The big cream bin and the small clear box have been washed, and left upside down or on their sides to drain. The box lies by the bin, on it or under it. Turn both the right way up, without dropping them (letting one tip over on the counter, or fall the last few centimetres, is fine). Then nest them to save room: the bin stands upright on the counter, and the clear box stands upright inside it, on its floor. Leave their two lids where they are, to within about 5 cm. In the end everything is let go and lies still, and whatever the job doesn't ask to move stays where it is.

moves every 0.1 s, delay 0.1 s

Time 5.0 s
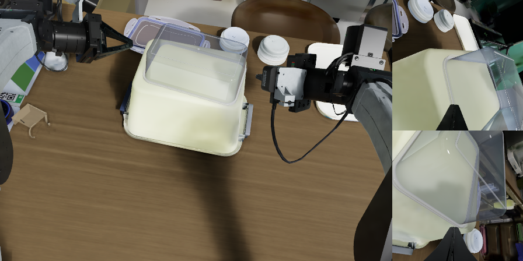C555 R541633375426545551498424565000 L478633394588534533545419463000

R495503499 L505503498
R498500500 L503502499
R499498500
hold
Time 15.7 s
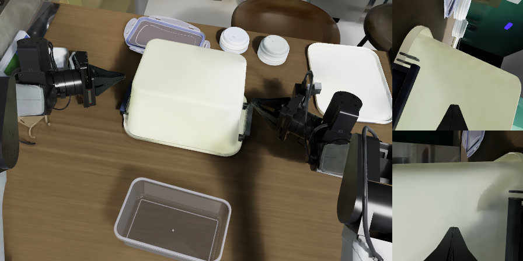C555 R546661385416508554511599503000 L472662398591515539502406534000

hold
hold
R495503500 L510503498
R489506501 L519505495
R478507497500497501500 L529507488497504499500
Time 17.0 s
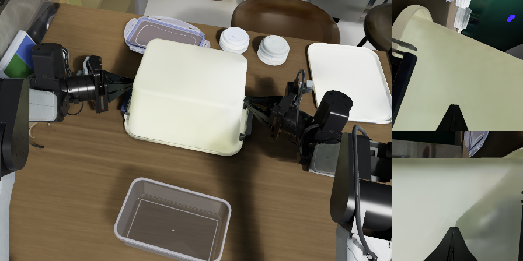C555 R542661386416506554511599506000 L479663395593515535503405532000

R420479456520471493500 L566470436519533496500
R420472447529471488500 L563464429529534498500
R419466440534469485500 L560457425537535499500
R418461437539468484500 L556451424543535498500
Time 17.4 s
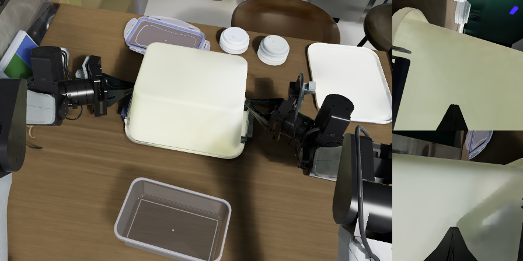C555 R542659382418508556522595520000 L479662389593516534511402515000

R418460435542467483500 L553447424547535498500
R420465434541467482500 L551445425548534498500
R421470433539468482500 L549444427550534498500
R423473437539468482500 L548446433550534498500
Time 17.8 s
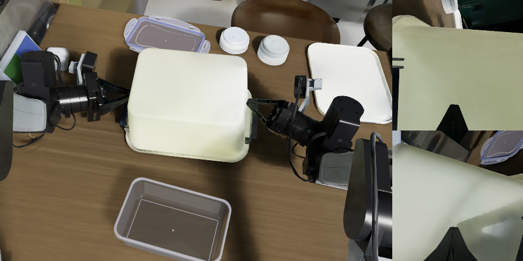C555 R540650374418506557541575551000 L478657380593515533524406477000

R426475441538468482500 L547448438550533498500
R428478448538468482500 L547451445550532499500
R430480452538469482500 L547453450550530499500
R431485456538469483500 L547456457551529500500
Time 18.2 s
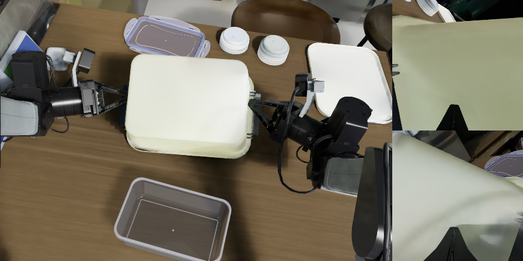C555 R540644370418506558554543572000 L478651375594514531531426440000

R432490458536469483500 L546461461550528500500
R434494459535470482500 L545464464550527501500
R435495460535470482500 L544466467550525502500
R436495461536470481500 L543468471551524503500
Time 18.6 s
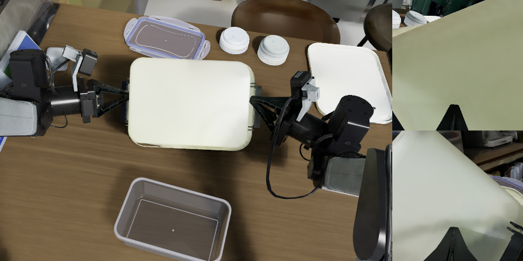C555 R540643371419506559559506580000 L478650374595512529531460414000

R437494462536470481500 L541469474551522503500
R439495463536471481500 L540470477551521503500
R440494464536471481500 L538472479550520504500
R441494466536471482500 L537476479549519505500
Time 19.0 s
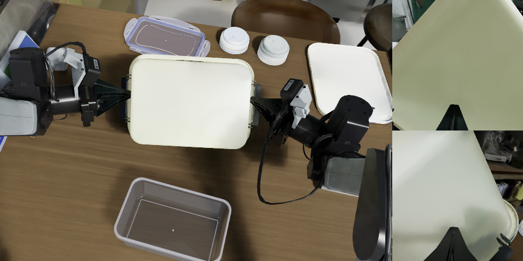C555 R540644371420506559555469578000 L479648374595511528528503404000

R442495467536472481500 L537477481549519505500
R443496468536472481500 L535478483549518505500
R444498469536473480500 L535480484549517505500
R445502470536473480500 L534484485549517506500
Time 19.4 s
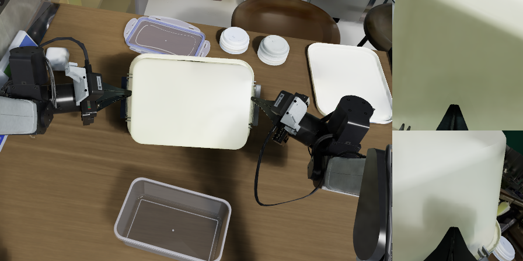C555 R540644371420506559542435563000 L479647375595510528521546414000

R446506471536474480500 L533490485547516507500
R447513471534474480500 L532498484545516507500
R448519471532475480500 L531506484544515508500
R448524470528475482500 L531511484539514507500
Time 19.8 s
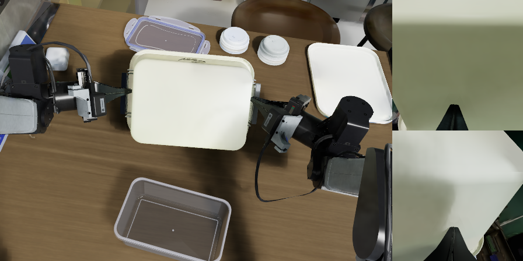C555 R540644371419505559521410537000 L479647375595510528509581442000

R448528469524476484500 L530515483535514507500
R449530466519476487500 L529518480527513506500
R449531463515477489500 L527520476522512505500
R449536453507478494500 L523525467512511502500
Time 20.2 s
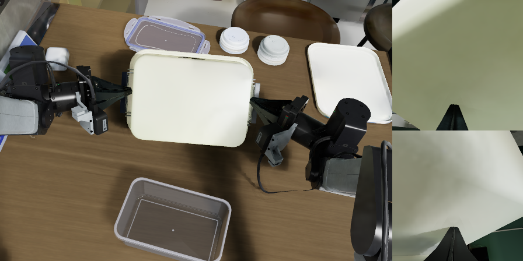C555 R540646371419504559503401511000 L479648376595510529498597475000

R449541443500479498500 L519530458503510501500
R453546442494480501500 L515533458496507500500
R457547444491481502500 L511529463496506500500
R475540460490488502500 L497520486497498501500
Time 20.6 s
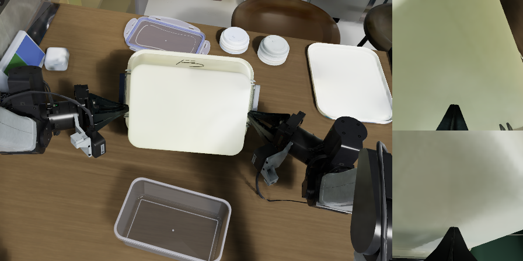C555 R539652364420504559498400503000 L477657368595511530495598481000

R493532475490495502500 L483513508499490504500
R506518479493495501500 L473505516498491503500
R519507480495496501500 L464498517497493502500
R524499482498497500500 L463491517499494501500
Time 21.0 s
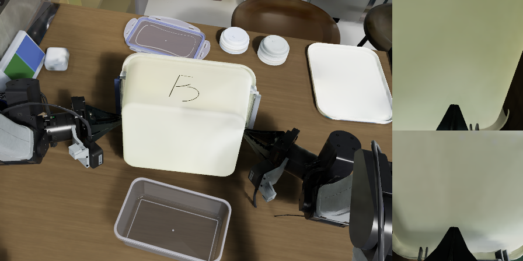C555 R540660359417508556499401513000 L472662367593515534494596473000

R525492484 L467483517503496500500
R512488487503498500500 L481485511503498500500
R504485490505497499500 L489486508504500500500
R499486491504497500500 L493488506504500500500
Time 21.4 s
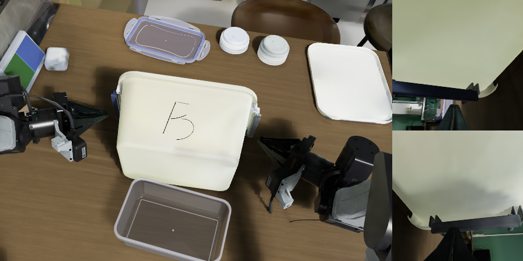C555 R547661357418509557499401515000 L466661370592516536495596472000

R499487492503497500500 L493487506503499499500
R499488492503498500500 L493488506
R500488492502498500500 L493489506
R499491493 L494491505
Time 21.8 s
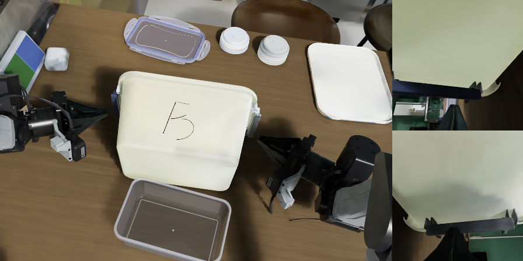C555 R546659357417508555499401512000 L465660370592515537495597474000

R499495495 L497491504
R500500497 L499494502
R501502498 L500495501
L499495501
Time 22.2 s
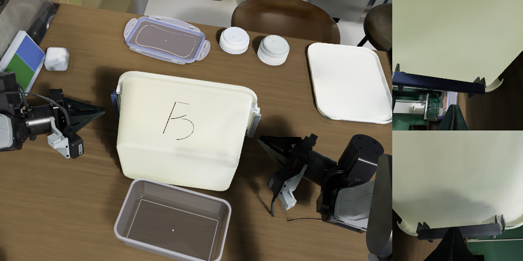C555 R546658355416507554499401512000 L464659371592514537496596473000

L500495501
L500495501
L500496501
L500496501
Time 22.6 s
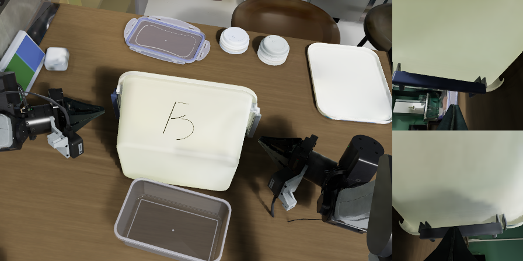C555 R546658355416508554499401513000 L464658371592514537496596473000

L500497501
L500498500
hold
hold
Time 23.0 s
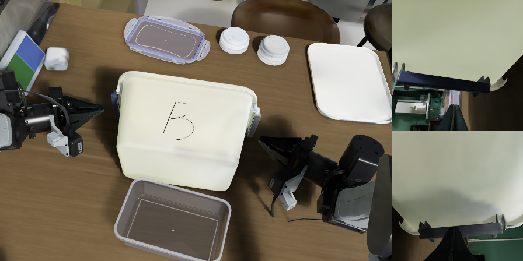C555 R546658355416508554499401512000 L464657371592514537496597474000

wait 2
R500501501494501503500 L500502499494500499500
R501502503488501507500 L500502499487499497500
R502503505478502512500 L500502499478497494500
R502503508470502516500 L501501498471496492500
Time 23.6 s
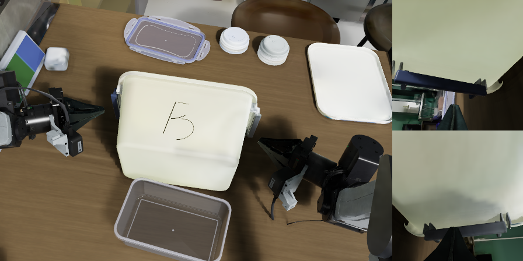C555 R546660354416510554505403526000 L464658371592515536499593464000

R503498511467503518500 L502502496465495491500
R503492514468503517500 L502502496463495491500
R501490512467503518500 L503501496463495491500
R500490511467504517500 L504501495464495492500
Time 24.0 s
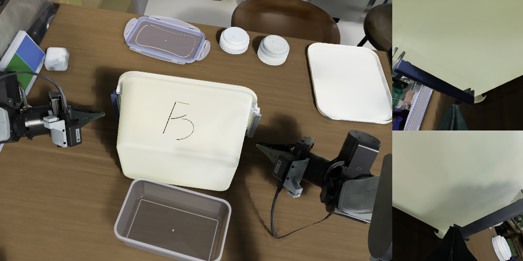C555 R546662355415516550522425562000 L465659368592518534511572432000

R498489509466504517500 L507500493464495492500
R496488508465504517500 L509500492464495493500
R481487509476502512500 L522499491473497495500
R466487510486500507500 L537498490482500496500
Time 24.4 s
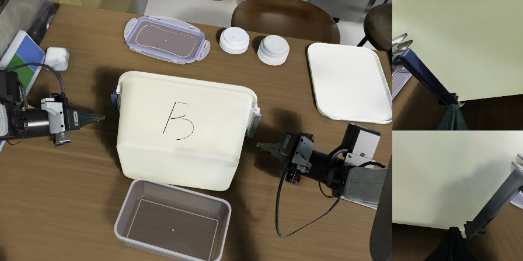C555 R545661355414521547535458583000 L466658367592521533520546413000

R457488502492494506500 L544500480486506495500
R457492491492490507500 L541504471482510493500
R461495485494487508500 L534505469485512493500
R453493480496482509500 L540501463488516491500
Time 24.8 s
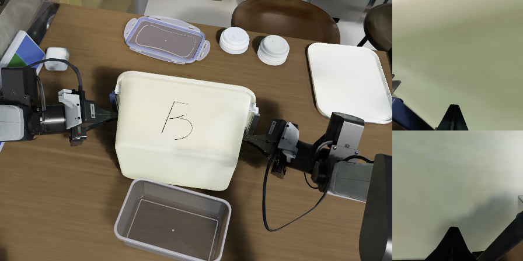C555 R537658356412521544534463586000 L474656365594520529519539410000

R447485477501478509500 L546492462494519489500
R440476475505474510500 L551483459498523487500
R440468481516473506500 L552476463509525488500
R441461486527472503500 L553470467521527489500
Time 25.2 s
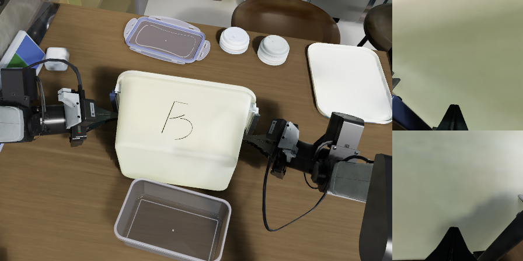C555 R537658356412520544534462586000 L474655366594519529520541411000

R442456492536472499500 L554468471529527491500
R442455496540472497500 L555470473532528493500
R443457498541473495500 L556473474533528495500
R443460498541473494500 L556476476535528496500
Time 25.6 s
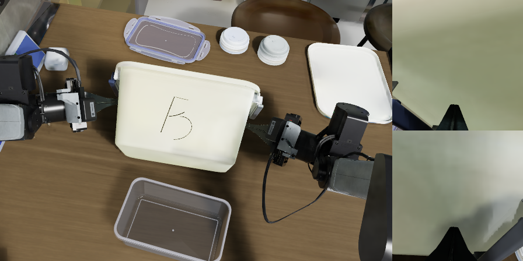C555 R538650362413514546525431568000 L474646371594513532514570430000

R442470496540473493500 L555483475536527497500
R442479495539474492500 L554492475535527498500
R442493491537475491500 L553505472533526499500
R442505488535475491500 L552515470532525500500
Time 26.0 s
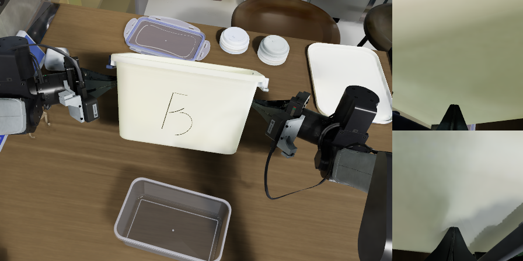C555 R538641367413507549511407534000 L475638376594506533505595469000

R443522483534476490500 L550534464530524501500
R444535479533477489500 L548552459528523503500
R445541473527478490500 L546562454519523503500
R445542468521479492500 L545563451514522503500
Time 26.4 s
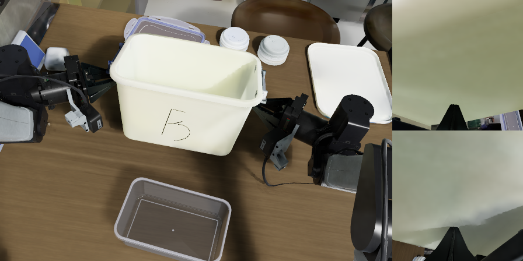C555 R539647368413501549497400498000 L475643377594499534497599510000

R451534467513481495500 L537551451506519502500
R458528468505484497500 L530543453498516502500
R477520481501492498500 L515533470494509501500
R497513495501499499500 L501525489495501501500
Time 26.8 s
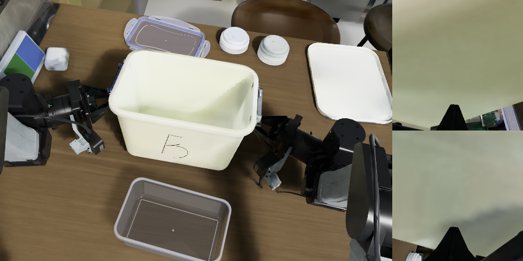C555 R538654364413501550492401488000 L475651372594499534495598518000

R513507500502500499500 L487520497496500500500
R528506500500502500500 L473518502496499500500
R532506500 L468518503495498500500
R532505501 L469516506495498500500
